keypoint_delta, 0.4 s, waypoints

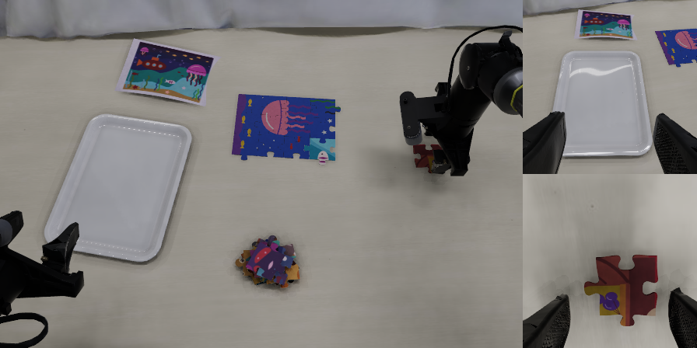R 298 717 427, 0 100 1, 2 -1 100, 65. L -255 530 208, 16 54 82, 98 3 -21, 64. Camera 754, 0 88 47, 100 0 0

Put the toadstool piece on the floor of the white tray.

R500480501500501506500500497 L572477573512556423526570440
